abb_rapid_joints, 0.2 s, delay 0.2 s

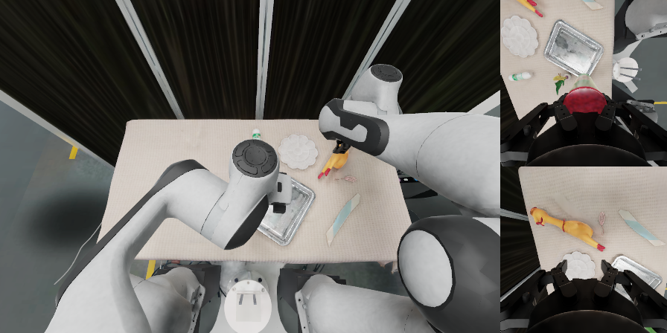R joints -11 3 7 -132 -1 137 44, 521 -287 181, 2 -1 -100, -100 4 -2, 72. L joints -15 -39 -28 -156 -17 120 18, 255 14 258, 3 3 -100, -100 3 -2, 66. Camera 103 6 882, 40 2 -92, 5 -100 0
T_ROB_R: MoveAbsJ [-11.2,3.2,7.1,-132.5,-1.3,137.1,44.5], vmax, fine, tool0;
T_ROB_R: g_MoveTo 72.0;
T_ROB_L: MoveAbsJ [-15.2,-38.6,-28.1,-156.1,-17.3,120.1,17.9], vmax, fine, tool0;
T_ROB_L: g_MoveTo 65.9;

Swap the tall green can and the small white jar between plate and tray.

T_ROB_R: MoveAbsJ [-12.6,6.3,5.9,-128.5,-1.2,134.8,40.0], vmax, fine, tool0;
T_ROB_R: g_MoveTo 72.4;
T_ROB_L: MoveAbsJ [-9.8,-14.1,-39.4,-141.5,-11.8,129.8,4.4], vmax, fine, tool0;
T_ROB_L: g_MoveTo 25.9;
